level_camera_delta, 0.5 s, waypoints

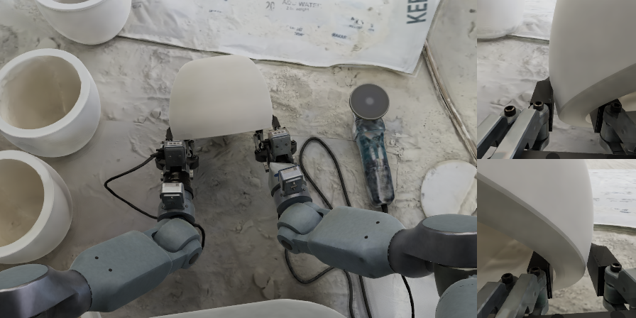R 56 1099 493, -23 27 94, 97 0 24, 28. L -135 1098 470, -5 26 96, 100 1 5, 25. Camera 1201, 0 94 33, 100 0 0

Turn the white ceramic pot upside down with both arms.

R505511501517501503472 L501511498516500502475
